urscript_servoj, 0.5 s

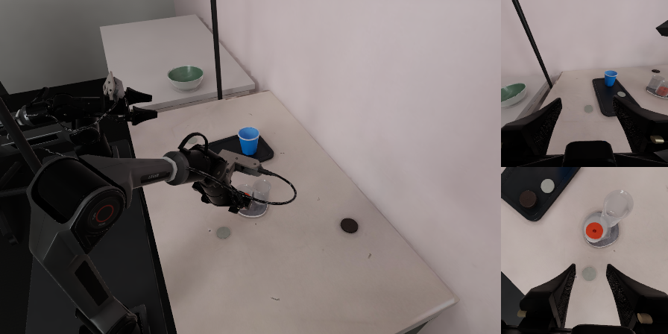R joints 31 93 -54 3 36 -13, 292 -103 85, 26 25 -93, 68 -73 0, 53. L joints -2 -1 1 5 17 -7, 184 294 165, 97 0 -26, 0 -100 -1, 94. Camera 142 -600 702, 29 67 -69, 92 -39 0
servoj([0.5434, 1.6241, -0.9493, 0.0521, 0.6329, -0.2300]) # right
rq_move(112) # right
servoj([-0.0332, -0.0100, 0.0231, 0.0789, 0.3023, -0.1138]) # left
rq_move(0) # left

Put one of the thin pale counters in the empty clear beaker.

servoj([0.5203, 1.6200, -0.8082, 0.0691, 0.5139, -0.2563]) # right
